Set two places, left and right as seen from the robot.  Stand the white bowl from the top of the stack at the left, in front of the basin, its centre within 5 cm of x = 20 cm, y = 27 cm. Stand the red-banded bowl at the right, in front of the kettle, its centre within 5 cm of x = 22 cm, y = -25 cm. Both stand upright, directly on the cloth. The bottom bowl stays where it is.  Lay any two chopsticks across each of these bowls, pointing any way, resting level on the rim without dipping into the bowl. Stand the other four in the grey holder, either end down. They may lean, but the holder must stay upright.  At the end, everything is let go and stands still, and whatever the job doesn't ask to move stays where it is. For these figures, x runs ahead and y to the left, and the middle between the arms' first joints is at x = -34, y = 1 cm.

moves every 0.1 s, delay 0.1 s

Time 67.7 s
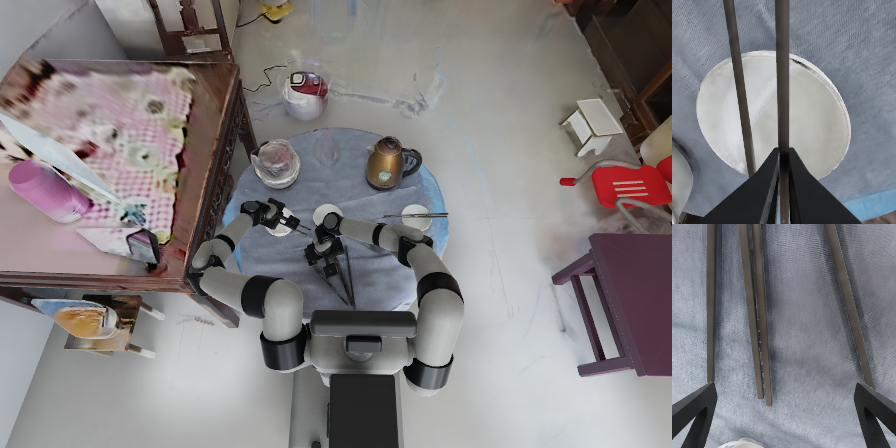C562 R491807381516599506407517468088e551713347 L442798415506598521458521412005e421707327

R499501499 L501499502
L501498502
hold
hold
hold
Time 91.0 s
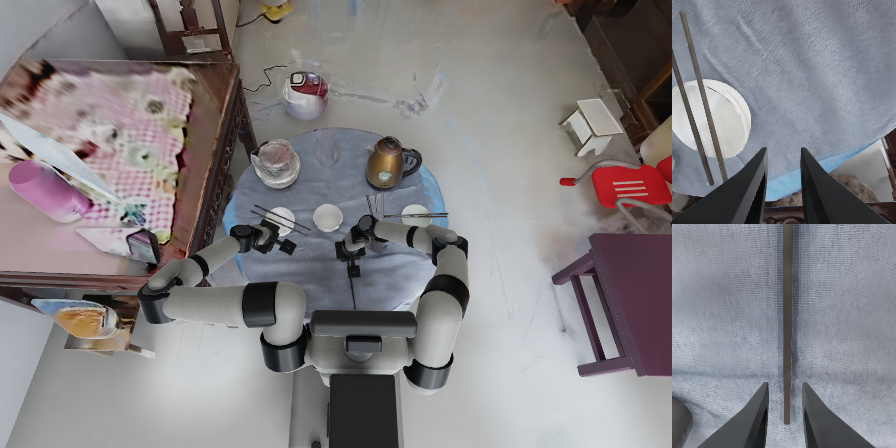C562 R511810381500600500401500487021e571709344 L442781384506598521458522412020e409683304

R497510500
R497513502
R498516501
R498513500
R497510500
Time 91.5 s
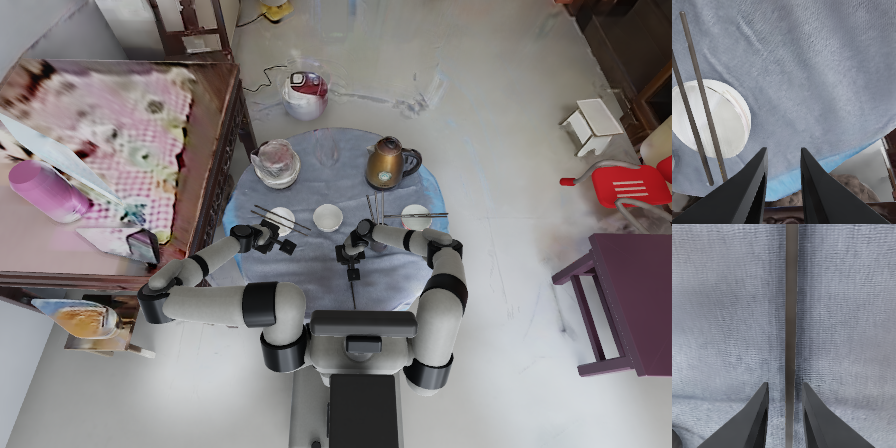C562 R512816380500600499401500487021e569713344 L442781384506598521458522412020e409683304

R496505501501501501479
R497502501501501501479
R498500502501500501492
R499500502501500501495
R498500502501500501495
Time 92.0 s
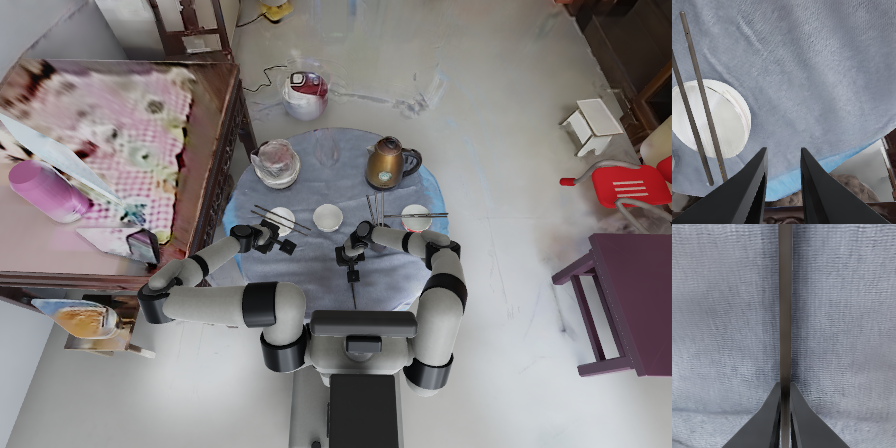C562 R511818380500600499401500487005e569714344 L442781384506598521458522412020e409683304

R498500502501500501495
R499494502
R499488502
R500484501
R505484503501501500495
R506485503
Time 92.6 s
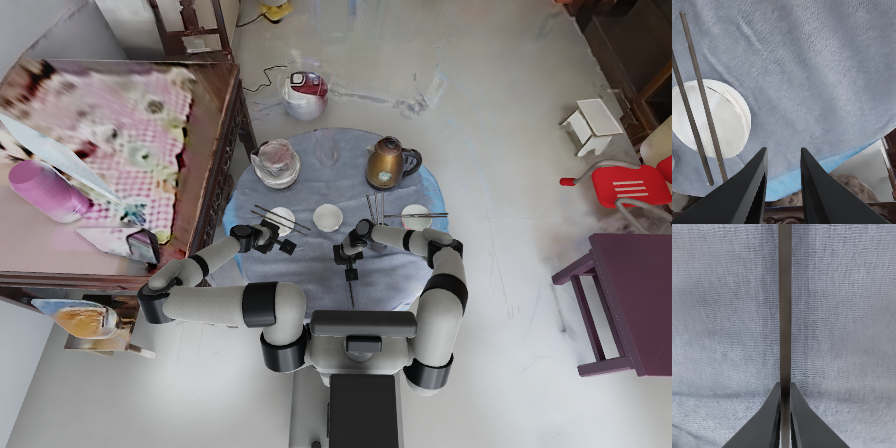C562 R509813380497600500401497487005e570712344 L442781384506598521458522412020e409683304

R505488502
R506488503503500499495
R507487504505500499495
R508486505505499499495
R509487505505500500495
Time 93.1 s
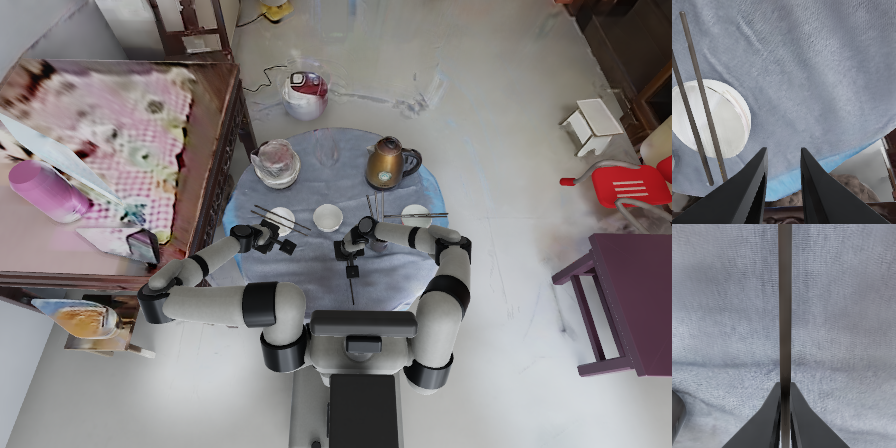C562 R509806382496600505401496487005e574707343 L442781384506598521458522412020e409683304

R509486506505500500495
R510486506505499500495
R508486507505499500495
R506489504504500500495
R506489504505500501495
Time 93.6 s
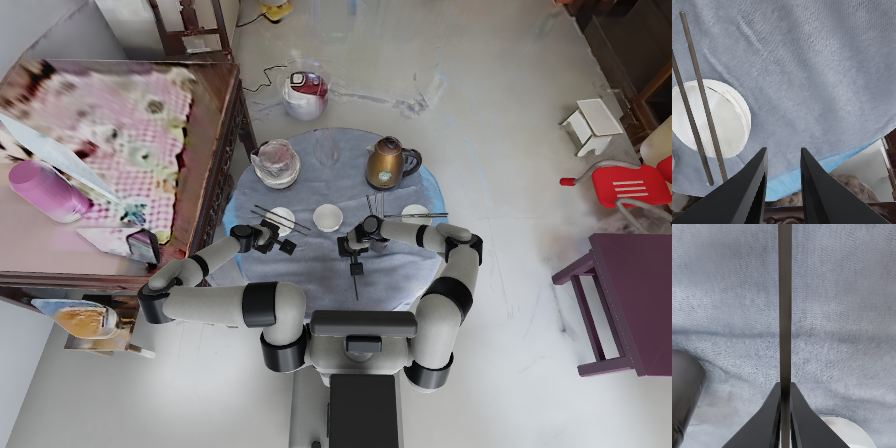C562 R512800384495599513401497486005e578701342 L442781384506598521458522412020e409683304

R507488504505499501495
R508487506505499501495
R507486507506499500495
R507486505506499501495
R507486505506499501495
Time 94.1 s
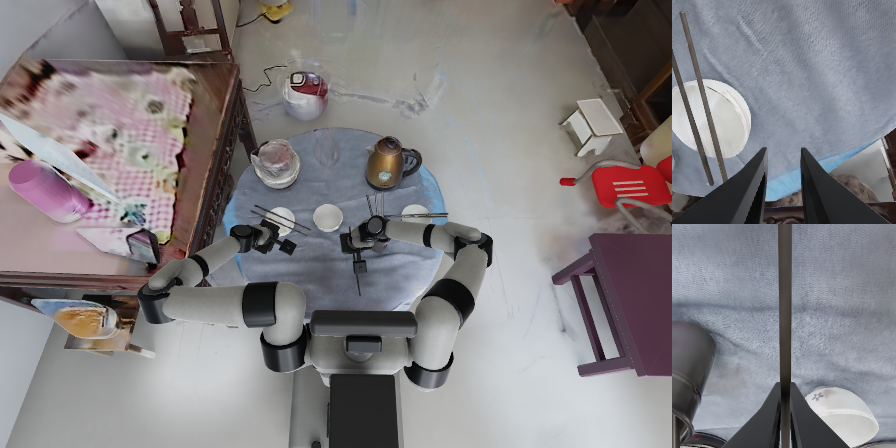C562 R514793386493597522401496484005e582697340 L442781384506598521458522412020e409683304

R508487506506500501495
R506491504504500500495
R505491503503499500495
R505488504505499501495
R506486506506499501495
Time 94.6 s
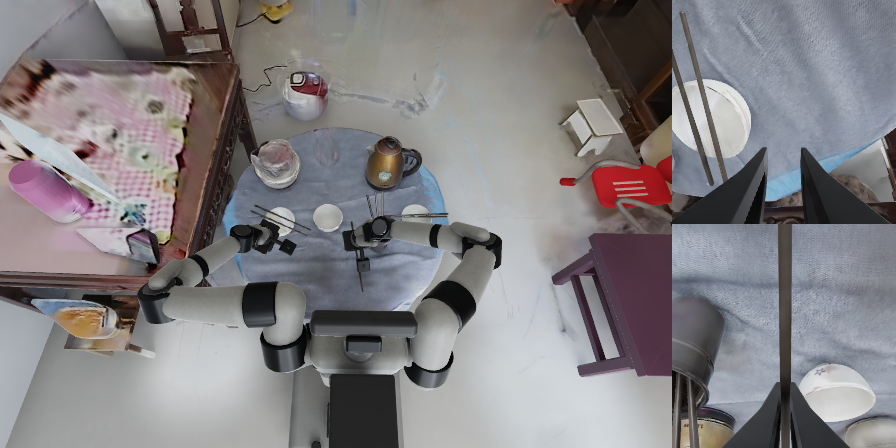C562 R516788388491595530402496482005e586693338 L442781384506598521458522412020e409683304

R508486505505499501495
R507486505505500501495
R507486505506500501495
R507487505506499501495
R506491503504499501495
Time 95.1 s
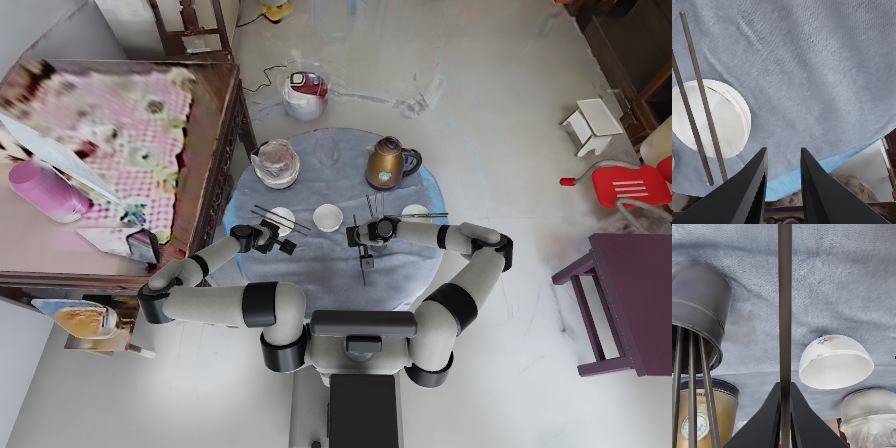C562 R518781391488591539402496481005e589688335 L442781384506598521458522412020e409683304

R506491504504500501495
R505489504505499501495
R506487505506499501495
R507486506506499501495
R507486506506499501495
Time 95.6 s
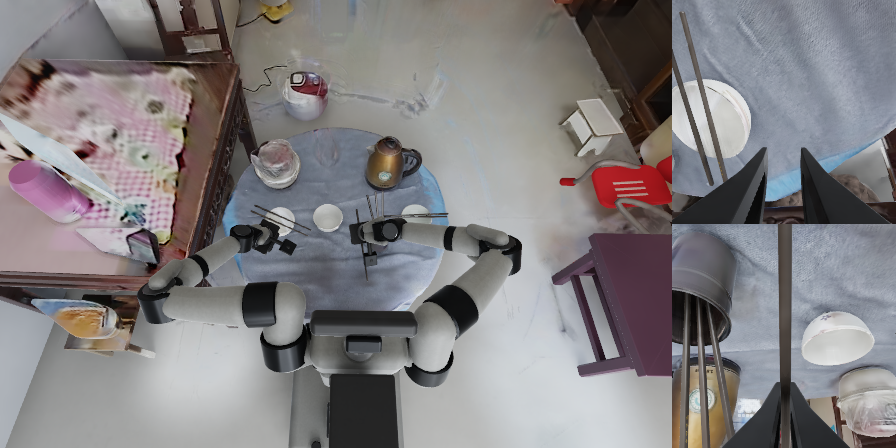C562 R520775393486587547402495479005e592685332 L442781384506598521458522412020e409683304

R507486506506499501495
R506488504505500501495
R507489504505500501495
R507488506506499501495
R508487507507499501495
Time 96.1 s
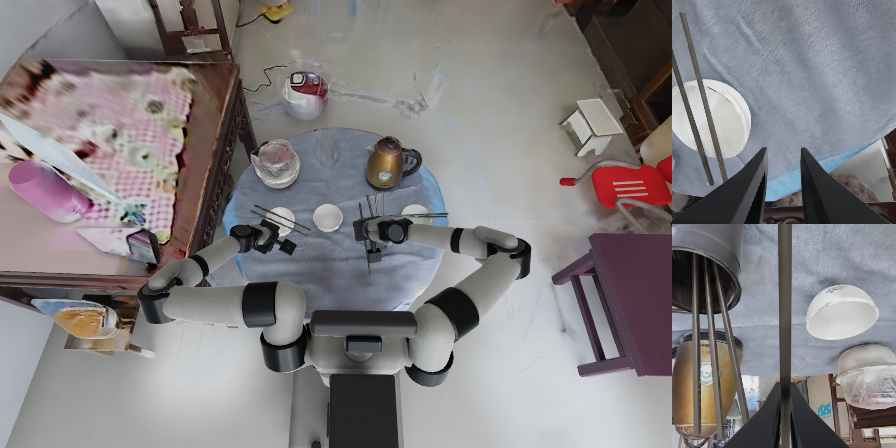C562 R522769396483582555403495477005e595682329 L442781384506598521458522412020e409683304

R508487506507499501495
R507488505506499502495
R507488506506499502495
R508488506507499501495
R508488506507499501495
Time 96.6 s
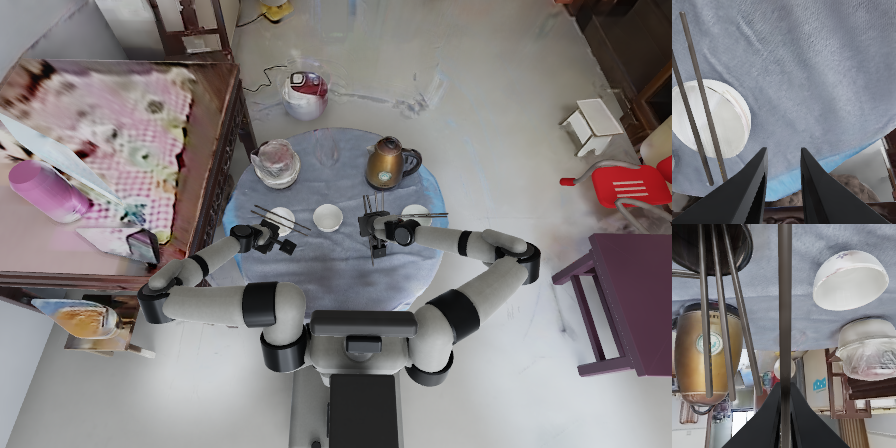C562 R525762399480574564403496475005e597679325 L442781384506598521458522412020e409683304

R508488507507499502495
R509487507507499502495
R509488506507499501495
R507491505505500501495
R506492505506499501495
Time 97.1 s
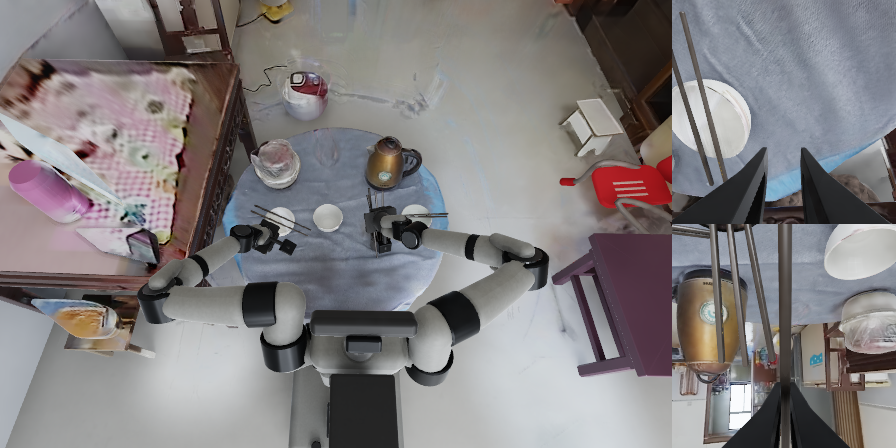C562 R529757403477566572404496473005e600678321 L442781384506598521458522412020e409683304

R506490506507498502495
R509490507507499502495
R509490508507500502495
R509492507507499501495
R510493507507499502495
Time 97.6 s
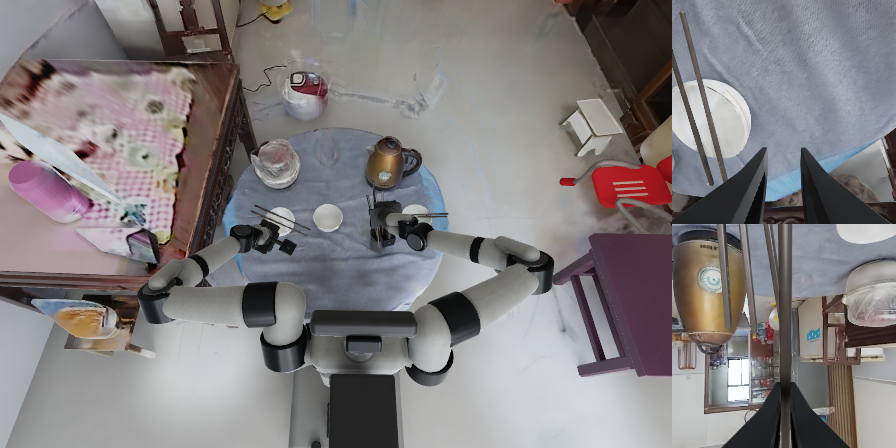C562 R531750407473555579405497470005e601677319 L442781384506598521458522412020e409683304

R512494508508499502495
R513495508508499501495
R511496507507499501495
R509495506506500502495
R508497505505500501495
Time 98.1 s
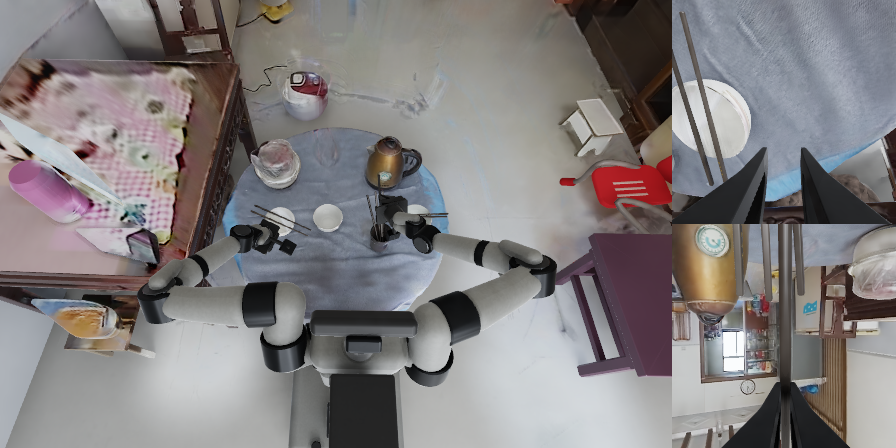C562 R535746411470542586405498467005e603678318 L442781384506598521458522412020e409683304

R507499503503500501495
R506500502502500501495
R505500503503499500495
R505500503503499500495
R505500503502500500495
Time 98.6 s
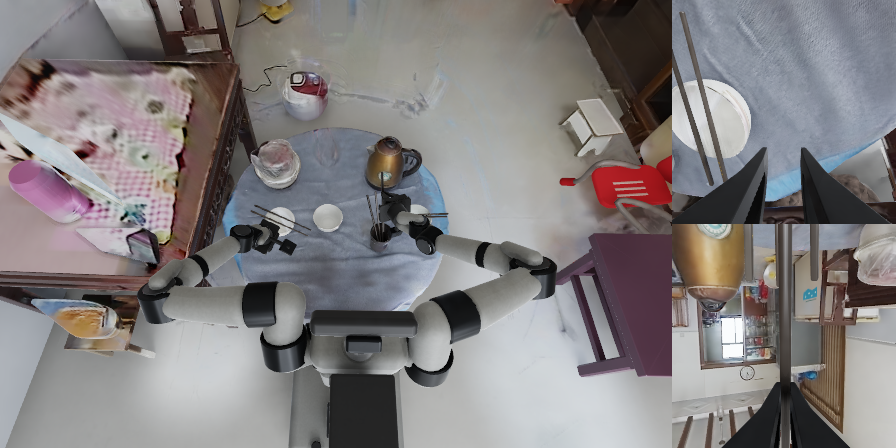C562 R537745413469536588406499467005e603679317 L442781384506598521458522412020e409683304

R504499503502500501495
R505498503503500501495
R505499502503499500495
R505499503503499500495
R506499504503500501495
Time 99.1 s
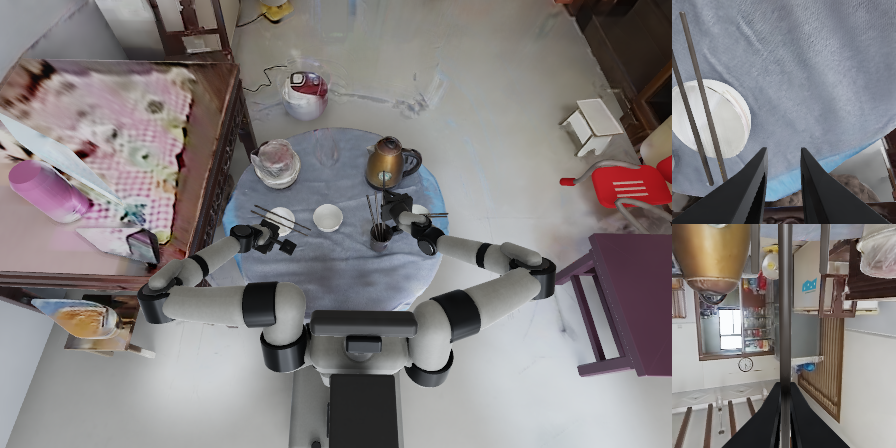C562 R538744414467531589406500466005e603680317 L442781384506598521458522412020e409683304

R505499503
R503500501
R502499501
R503499501
R502499501
R502500501
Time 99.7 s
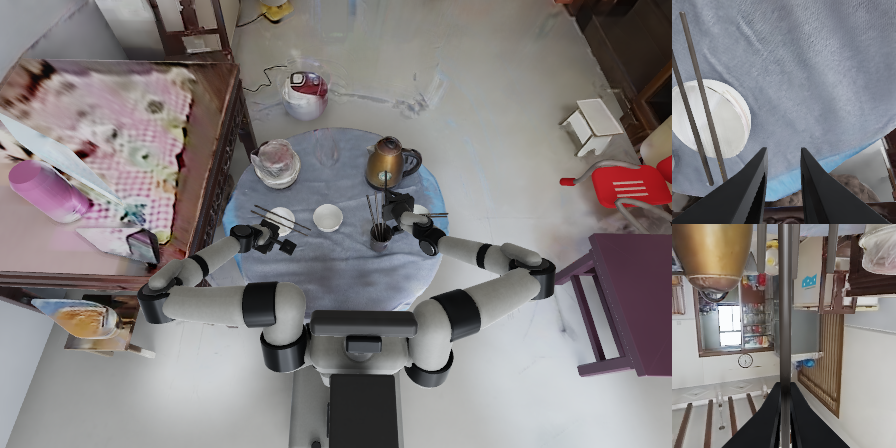C562 R539744414467530590406500465005e604681317 L442781384506598521458522412020e409683304

hold
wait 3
R500506499
R501512498
R500517497
R498517497
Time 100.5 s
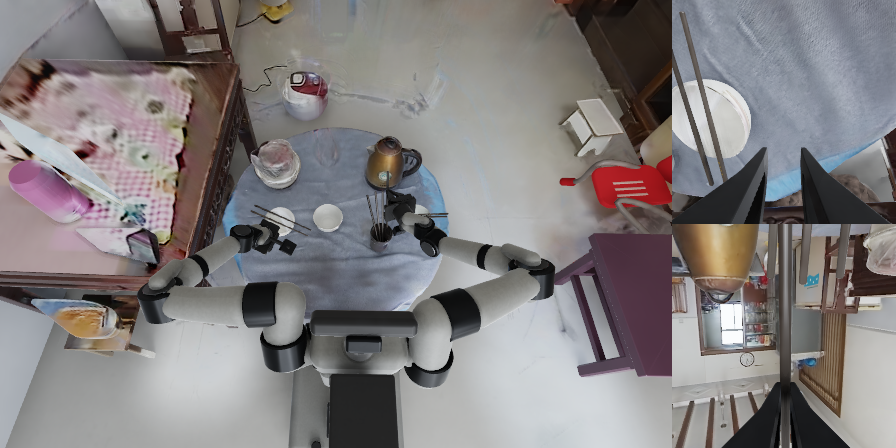C562 R541746415468529590406500466005e604682318 L442781384506598521458522412020e409683304

R496515497
R498516497
R499518496
R499519495
R498519494
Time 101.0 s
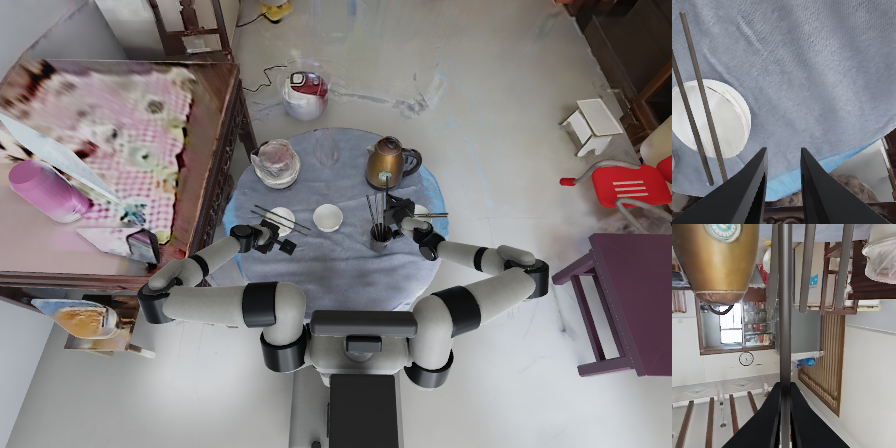C562 R541752414467528590406500466005e603686319 L442781384506598521458522412020e409683304

R499518495
R500519495
R499512497
R498512497
R498514497
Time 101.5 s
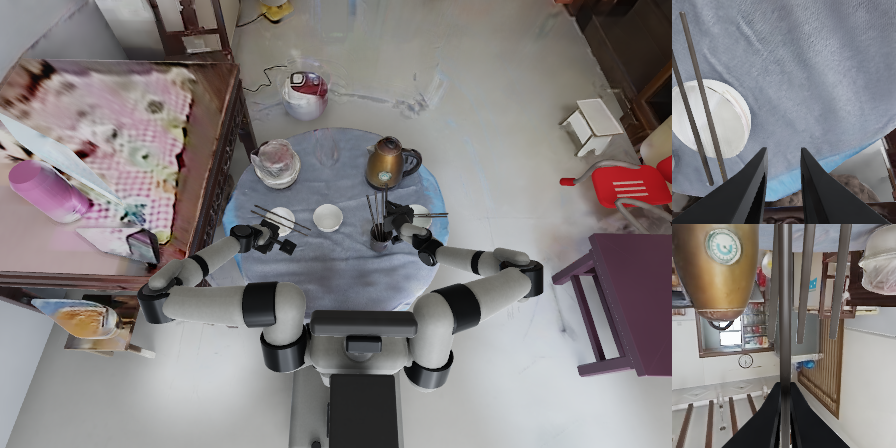C562 R541759413467529590406500465005e603690321 L442781384506598521458522412020e409683304

R500519496
R499519495
R499517496
R498516497
R498517498
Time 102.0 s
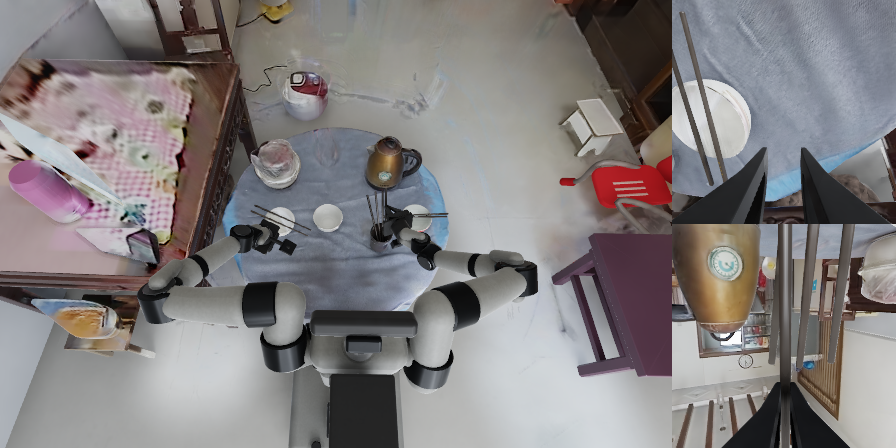C562 R542766412467529590406500465005e602694322 L442781384506598521458522412020e409683304

R498511498501500500528
R497505498501500500528
R498502499500501500521
R498501500
R498501499
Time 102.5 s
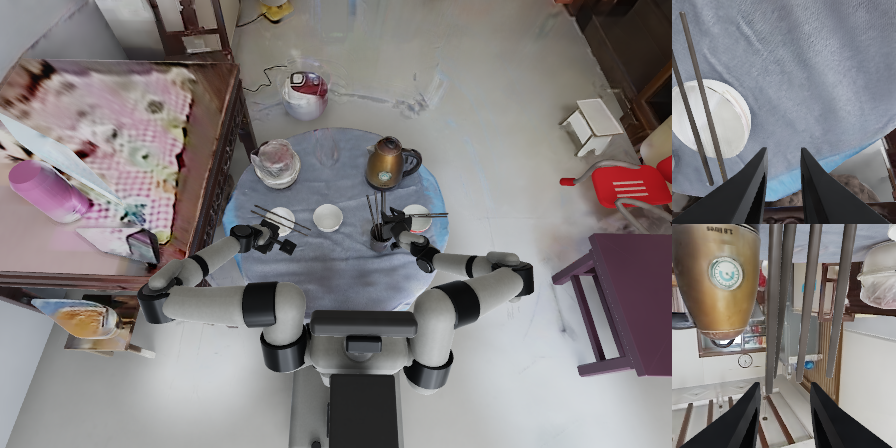C562 R542769412467528590406500465032e602697323 L442781384506598521458522412020e409683304

R498502499
R499502499
R501499494
R503495490
R504492487
